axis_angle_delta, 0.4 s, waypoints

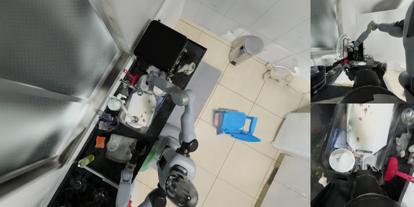R 502 -503 133, 13 5 -99, 93 34 14, 29. L 302 -14 293, 13 -99 0, -99 -13 -4, 101. Camera 310 -274 1572, 4 -7 -100, -87 -50 0

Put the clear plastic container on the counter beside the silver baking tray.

right position: 0.6 -1.0 0.0; rotation: -0.50 0.51 0.70 1.3; gripper: 2.9
left position: -0.5 -0.8 0.0; rotation: 0.00 -0.53 -0.85 1.4; gripper: 10.1
